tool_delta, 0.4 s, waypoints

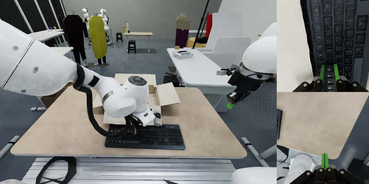R 452 361 366, 0 100 0, 94 0 34, 0. L -6 539 344, 0 100 6, -3 6 -100, 19. Camera 574, 1 61 79, 100 -2 0

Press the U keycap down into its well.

R500500500500500500501 L498501508499500500481
